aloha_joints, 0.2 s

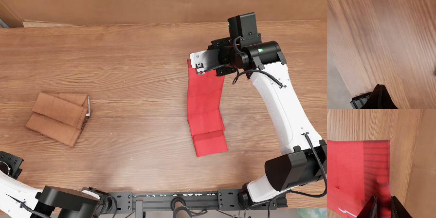R joints 12 101 100 -57 -14 -89, 431 -114 253, 48 34 -81, 81 18 56, 12. L joints 68 78 67 -70 0 0, 96 488 170, 6 16 -99, 93 -37 0, 0. Camera 35 36 906, 33 0 -94, -2 -100 0
[1.181, 1.354, 1.166, -1.217, -0.001, -0.007, 0.00, 0.214, 1.756, 1.741, -0.996, -0.248, -1.559, 0.13]

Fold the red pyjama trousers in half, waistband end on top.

[1.181, 1.354, 1.166, -1.217, -0.001, -0.007, 0.00, 0.108, 1.599, 1.728, -0.967, -0.163, -1.480, 0.00]
